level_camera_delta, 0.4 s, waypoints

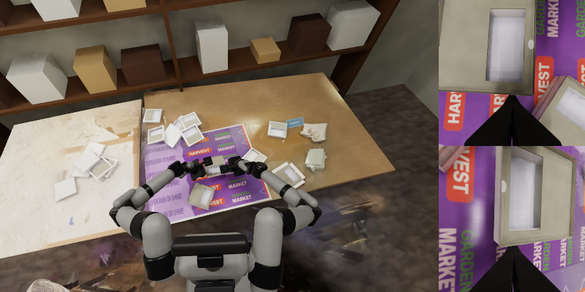R 22 1142 601, -52 82 24, -24 -41 88, 0. L -112 1139 572, 49 86 14, 28 0 -96, 0. Camera 1212, -2 83 55, 100 3 0

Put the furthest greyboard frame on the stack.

R464498444499494503500 L484496443500498498500
